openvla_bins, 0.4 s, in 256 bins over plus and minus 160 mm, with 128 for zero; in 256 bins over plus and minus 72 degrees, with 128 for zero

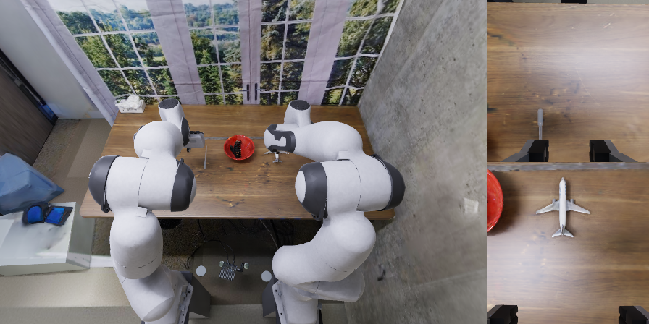R 197 -48 1127, -1 55 84, 100 0 2, 75. L -269 -55 1141, 0 55 84, -100 1 -1, 30. Camera 1125, 1 -55 -83

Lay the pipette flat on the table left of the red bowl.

done
